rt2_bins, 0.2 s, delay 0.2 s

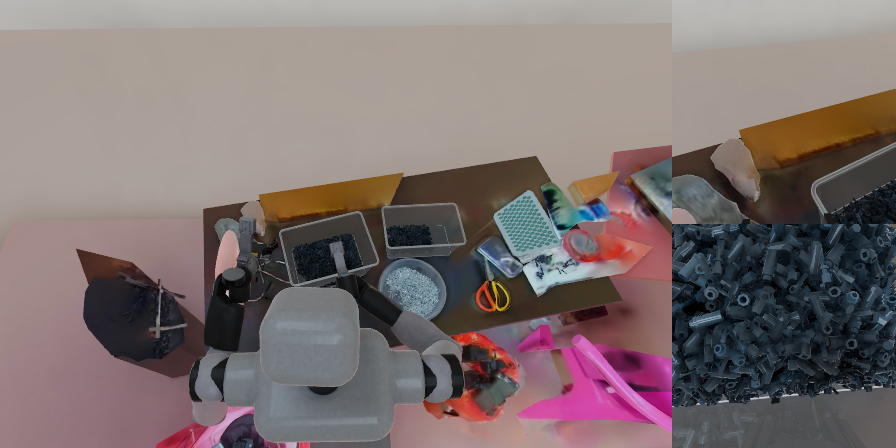R 382 -45 14, 38 6 -92, 17 -99 1, 29. L 469 216 192, 81 -11 -57, -14 -99 -2, 70. Camera -102 -24 1284, 50 0 -87, -1 -100 0

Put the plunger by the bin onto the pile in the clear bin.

0 128 128 128 127 128 128 179 128 128 128 128 128 128 0
